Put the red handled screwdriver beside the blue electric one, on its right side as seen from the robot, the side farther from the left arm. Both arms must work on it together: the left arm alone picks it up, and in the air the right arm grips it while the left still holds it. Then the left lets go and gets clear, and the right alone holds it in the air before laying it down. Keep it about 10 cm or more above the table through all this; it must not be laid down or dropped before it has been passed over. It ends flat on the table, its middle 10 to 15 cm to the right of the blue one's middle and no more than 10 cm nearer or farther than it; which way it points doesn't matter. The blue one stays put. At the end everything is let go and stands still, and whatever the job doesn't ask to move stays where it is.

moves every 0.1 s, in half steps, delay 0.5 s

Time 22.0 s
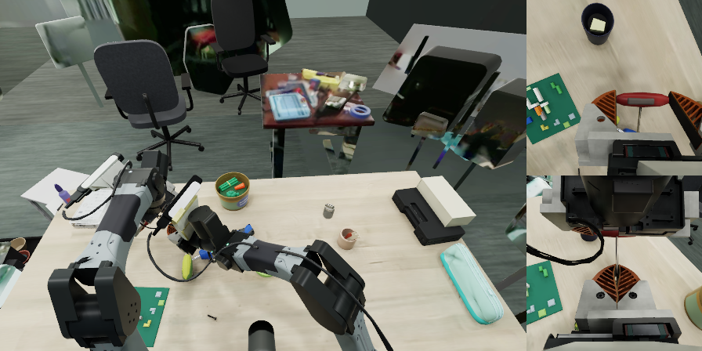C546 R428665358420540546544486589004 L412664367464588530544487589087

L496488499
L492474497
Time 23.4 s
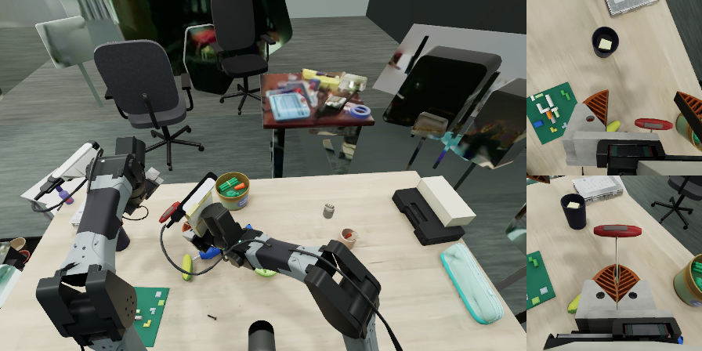C546 R442665362427545552553489584004 L403652366463588531541485590108

R604506524490522499497 L496506499
R603510522490520499497 L496506499
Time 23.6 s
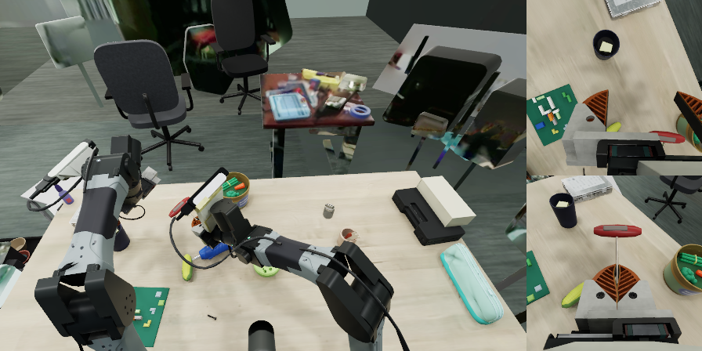C546 R448664364430547554556490582004 L401651366463588531541485590108

R601518520490520497497 L496506499
R597524516488520497497 L496506499
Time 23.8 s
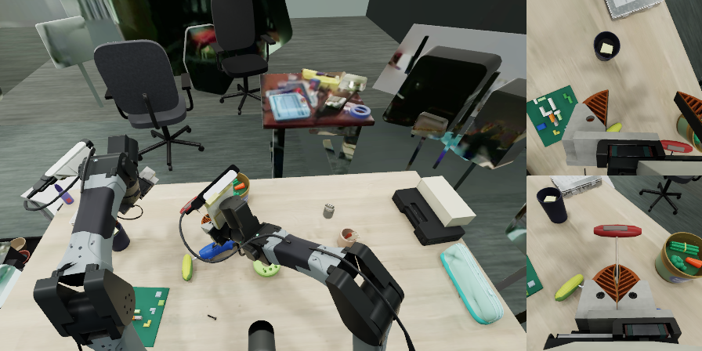C546 R456665367434550556562492578004 L400651365464588531542486590108

R593530515488518497497 L496506500
R590536513488518499497 L498504500
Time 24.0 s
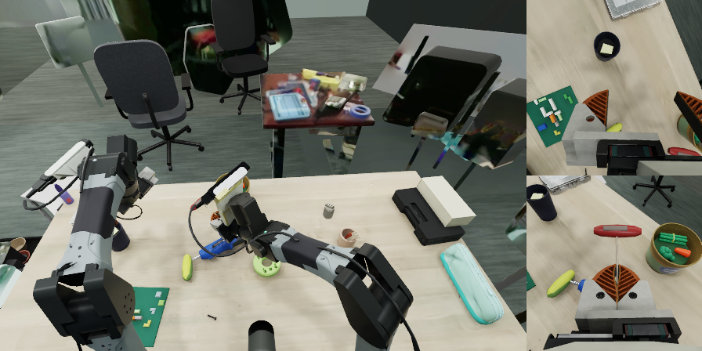C546 R461665369437551558565493576004 L400651365464588531542486589108

R588544511488518499497
R582552508488518499497
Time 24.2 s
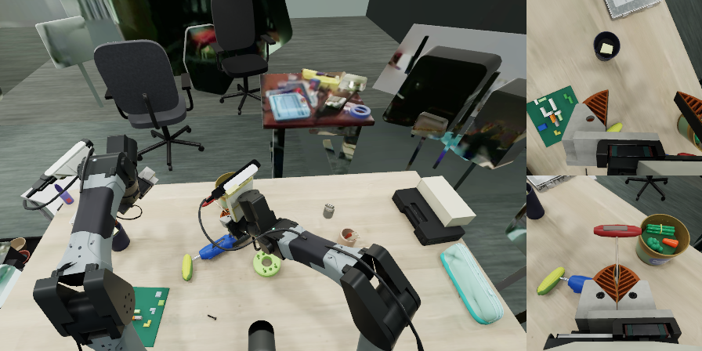C546 R469666373441553561569495572004 L400651365464588531543486589108

R569558508490518499497
R563566506490518499497
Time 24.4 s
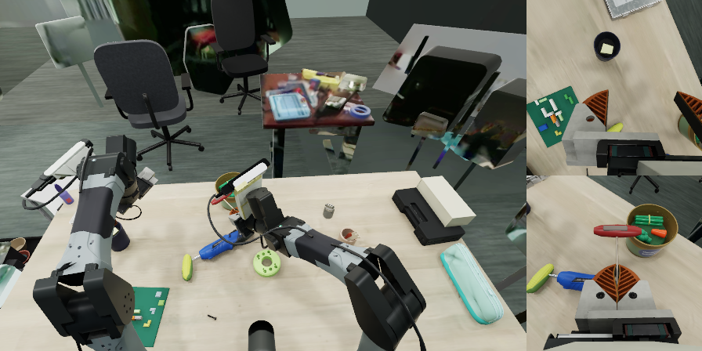C546 R475668375445556562573496568004 L400651365465588531543486589108

R555584503488518497497
R553604502483518496497
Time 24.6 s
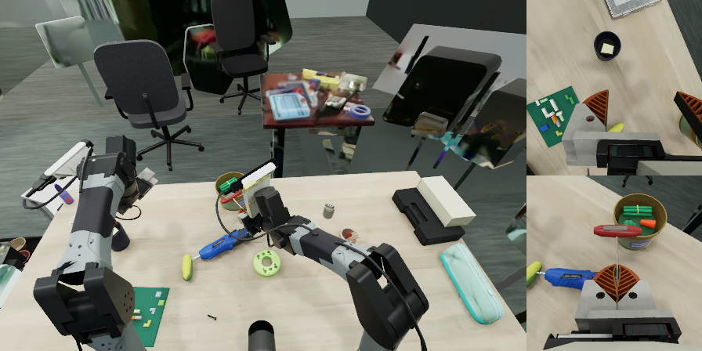C546 R482671378450558564577496564004 L400652365465589530544487589108

R544594495483514494497
R541588489487510496497
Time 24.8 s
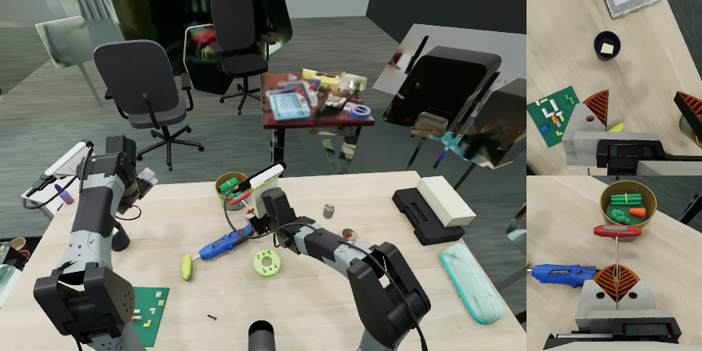C546 R487675380453560565580498560004 L400652365465589530544487589108

R533574492494508497497
R533576492494506497497
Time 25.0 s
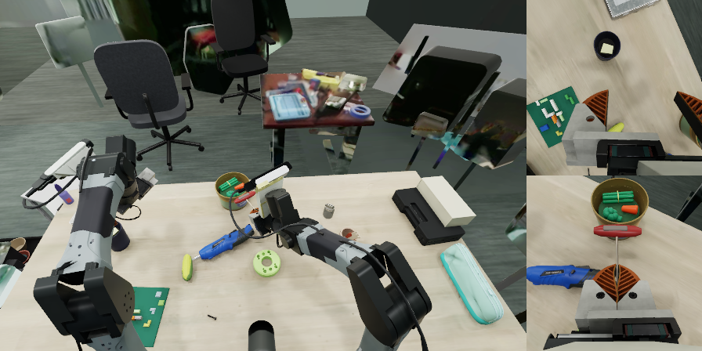C546 R491677382455559567582499557004 L400652365465589530544487589108

R533574486489504495497
R530568484489504495497
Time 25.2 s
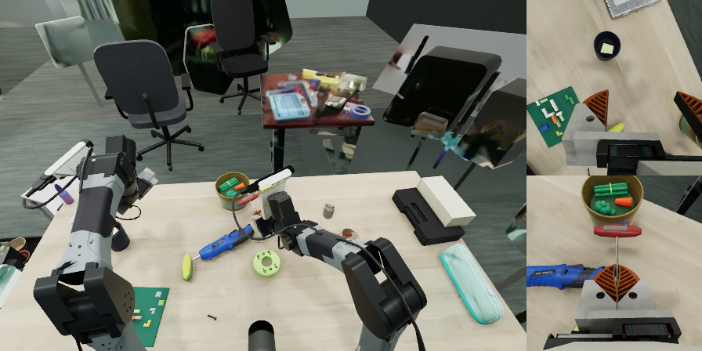C546 R493685383458563566584500554004 L400652365465589530544487589108

R527556487494504497497
R524552485494502497497
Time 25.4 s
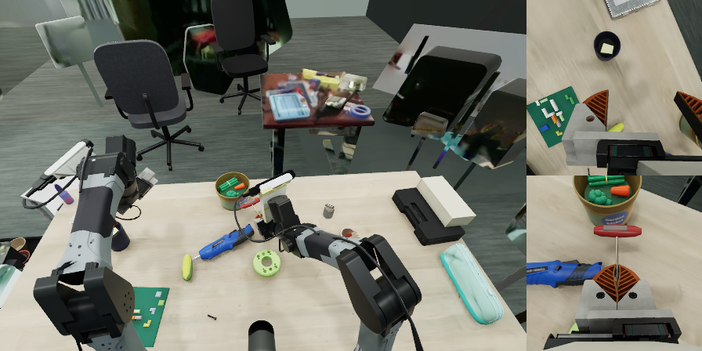C546 R493687383458561567585500553004 L400652365465589530544487589108

R526554483492502497497
R526552483492502497497
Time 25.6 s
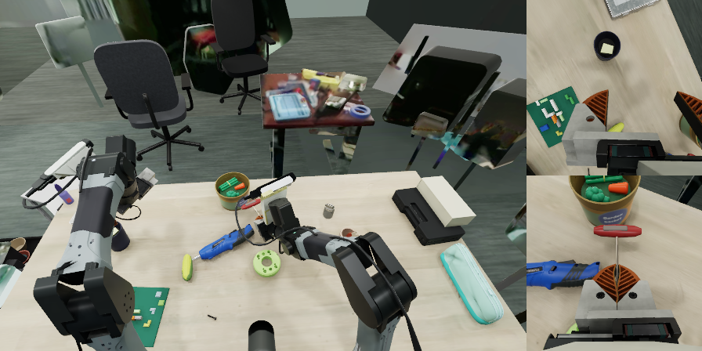C546 R494690384459562567585500553004 L400652365465589530544487589108

R524550483492502497497
R524550481492502497497
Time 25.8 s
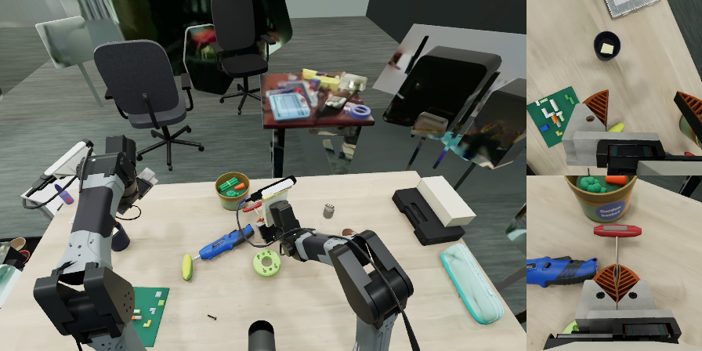C546 R495693384459562567585500552004 L400652365465589530544487589108

R522548481492502497497
R522542481492502497497
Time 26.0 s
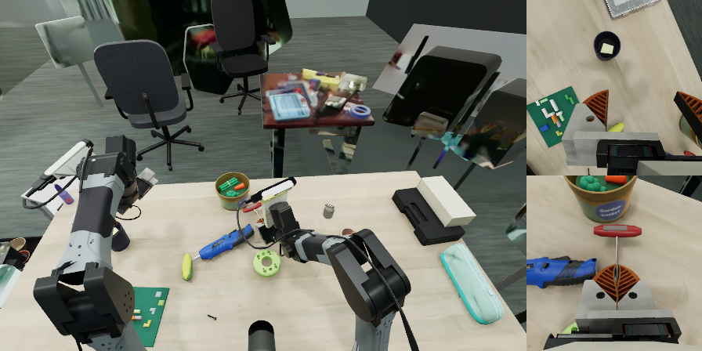C546 R495695384459562567585500552004 L400652365465589530544487589108

R522536481492502497497
R522532481494502497497
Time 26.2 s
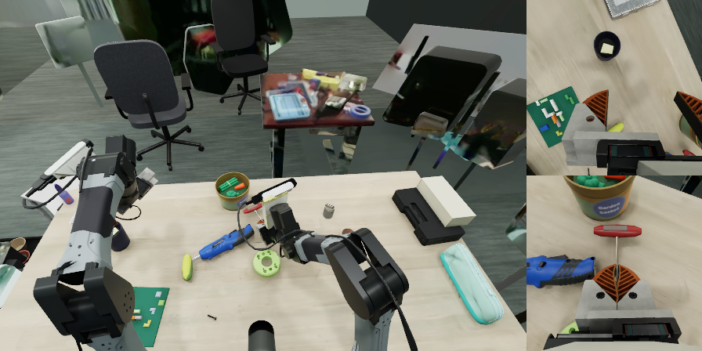C546 R495696384460562567586500552004 L400652365465589530544487589108

R522530483494502497497
R522532483494502497497
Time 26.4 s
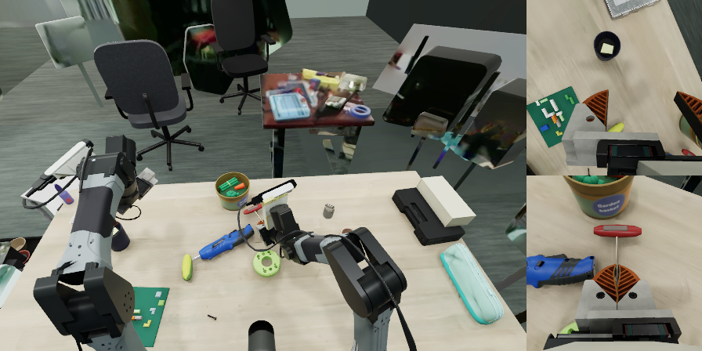C546 R495698384460562567586500552004 L400652365465589530544487589108

R518526486494502499497
R511514493
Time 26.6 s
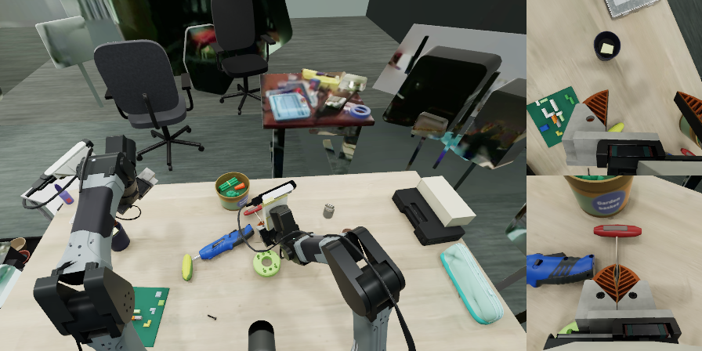C546 R495699384460563567586500552004 L400652365465589530544487589108

R504504498
hold
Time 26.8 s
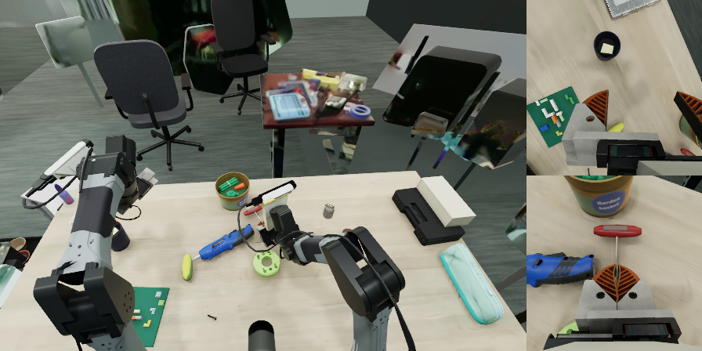C546 R496699383460563567586500552004 L400652365465589530544487589108

hold
hold
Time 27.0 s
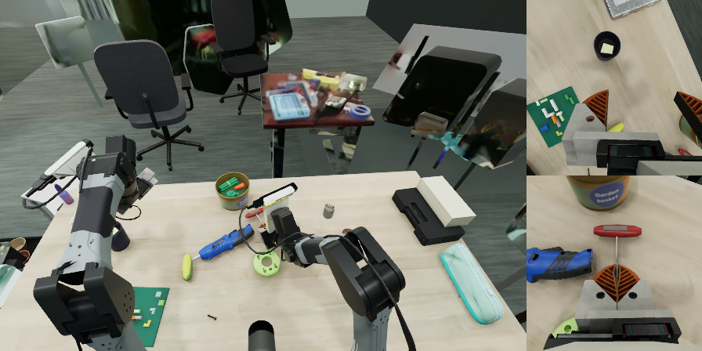C546 R497702382461565566586500551004 L400652365465589530544487589108

hold
hold
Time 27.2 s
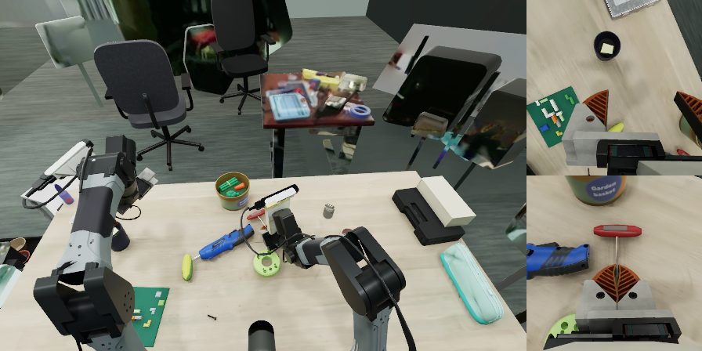C546 R498702382462565565586500551004 L400652365465589530544487589108

R500500498500500500527
R500500498500500500527
R500502498500500500517
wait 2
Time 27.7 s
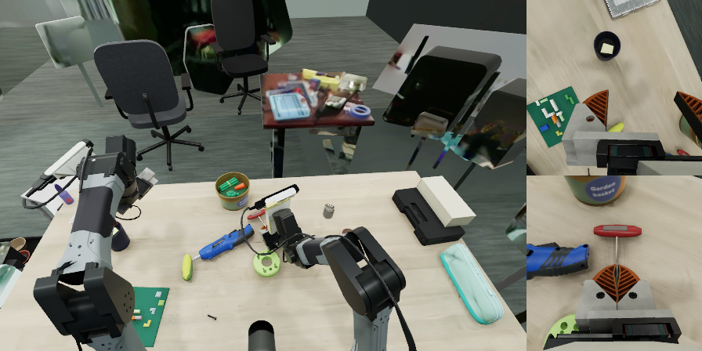C546 R498702382462565566586500551004 L400652365465589530544487589108

hold
R500484498
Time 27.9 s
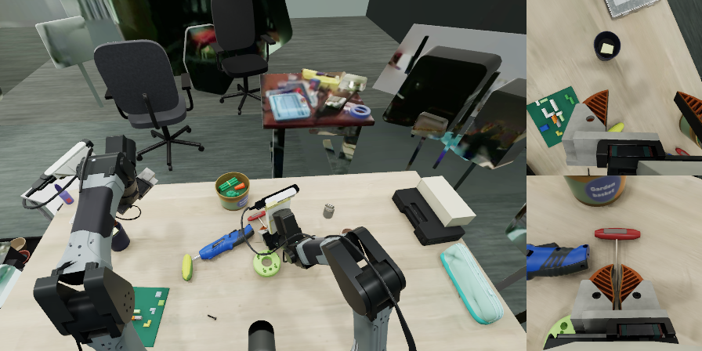C546 R498702382462565566586500550029 L400652365465589530544487589108

R500468498
R502436498
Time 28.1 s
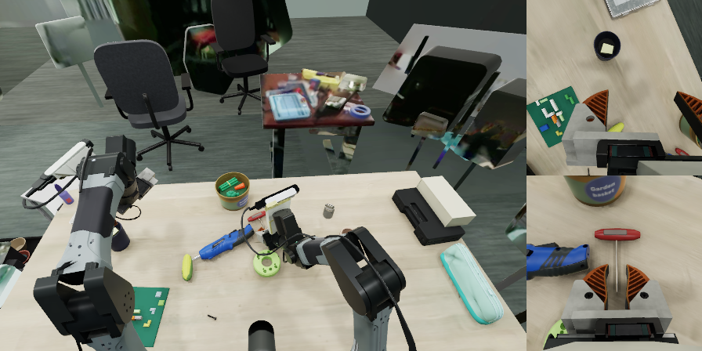C546 R498702382461565566586500550029 L400652365465589530544487589108

R498394502506498503500
R495354509513498506500
R492334515519500510500
R494346515519500510540
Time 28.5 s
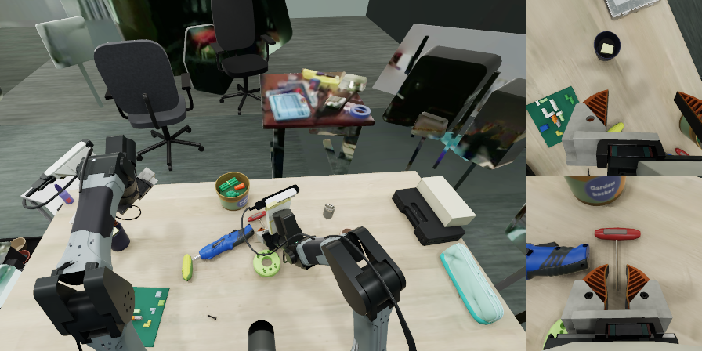C546 R499704381463567564586500550029 L400652365465589530544487589108

R497368508517500508540
R495406511515500506519
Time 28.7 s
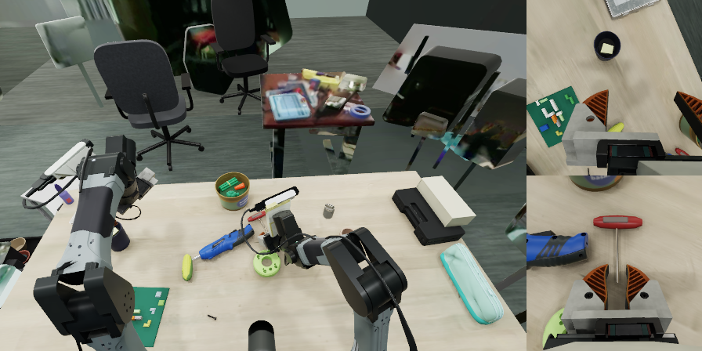C546 R501704377465572560586501550029 L400652365465589530544487589108

R494428515513500506500
R492442515511500505500
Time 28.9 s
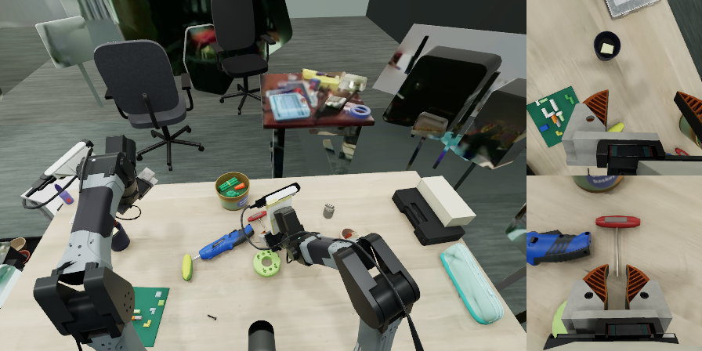C546 R501697377464572560586501551029 L400652365465589530544487589108

R492442515511500505500
R492440517513500506500
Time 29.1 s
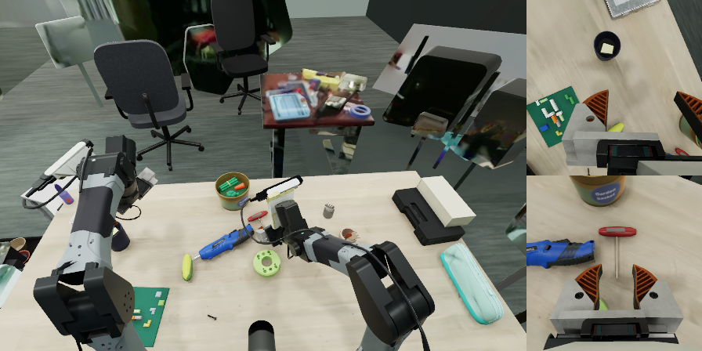C546 R501689376463570562586501551059 L400652365465589530544487589108

R490440519513500506500
R492446515513500504500
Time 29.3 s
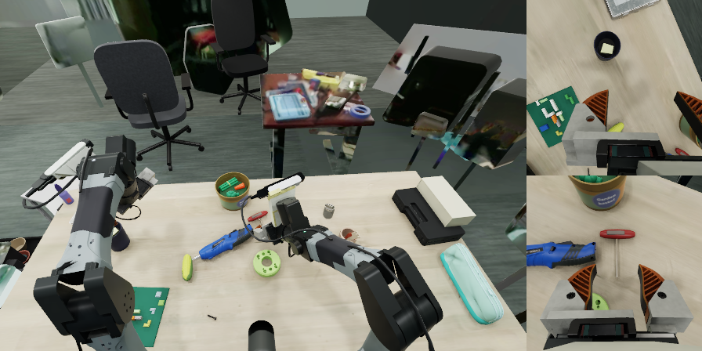C546 R501686376463569562586501551069 L400652365465589530544487589108

R495464509508500503500
R500488502
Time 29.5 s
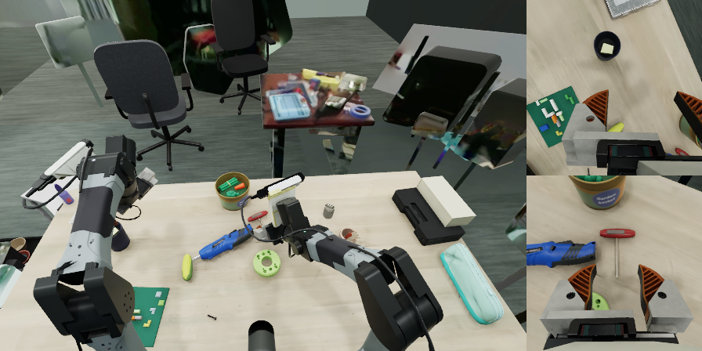C546 R502686376463570562586501551069 L400652365465589530544487589108

hold
R500506498
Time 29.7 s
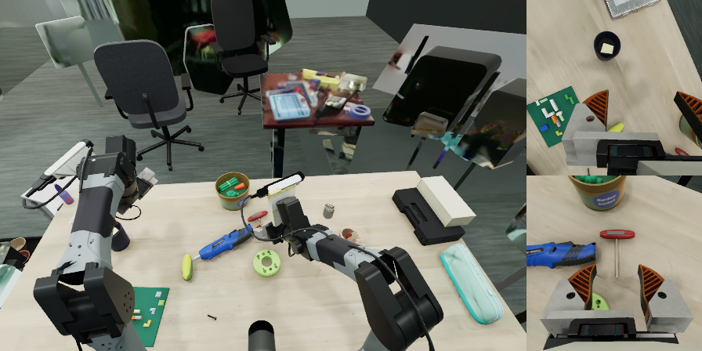C546 R501683377463568563586500551069 L400652365465589530544487589108

R500506498
R500506498
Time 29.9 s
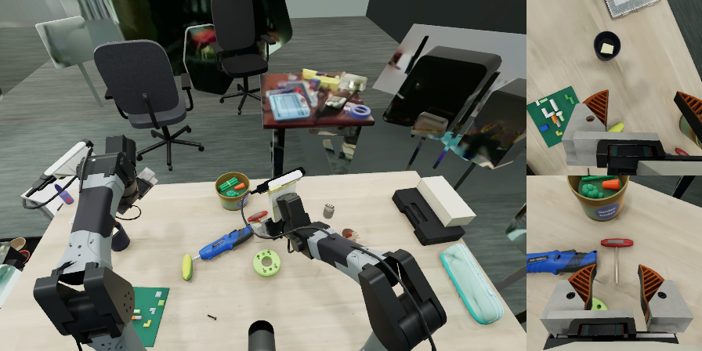C546 R500678378461565566586500551069 L400652365465589530544487589108

R500506498
R500506498
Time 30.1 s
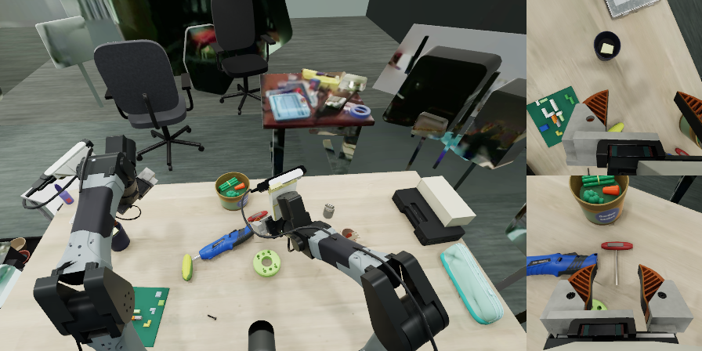C546 R500678378461564566586500551069 L400652365465589530544487589108

R500506498
R500504498
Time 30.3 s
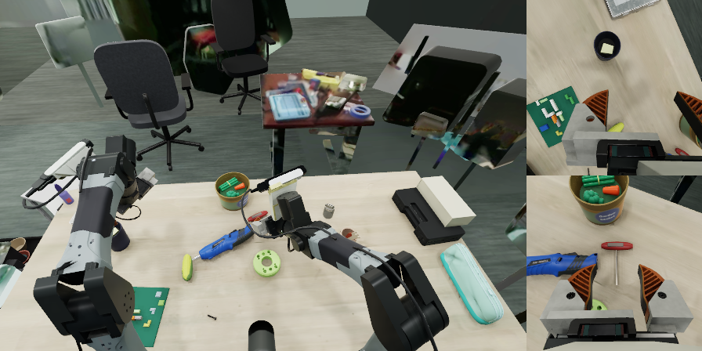C546 R500678378461564566586500551069 L400652365465589530544487589108

R500504498
R500504498
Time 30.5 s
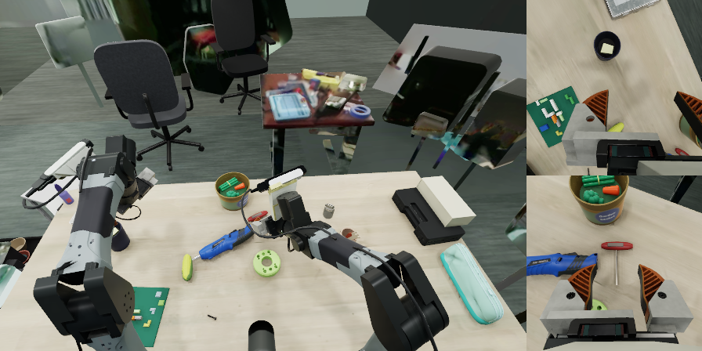C546 R500678378461564566586500551069 L400652365465589530544487589108

hold
hold
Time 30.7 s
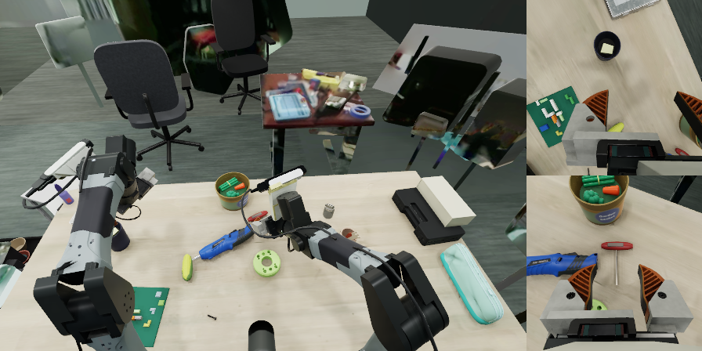C546 R500678378461564566586500551069 L400652365465589530544487589108

hold
hold
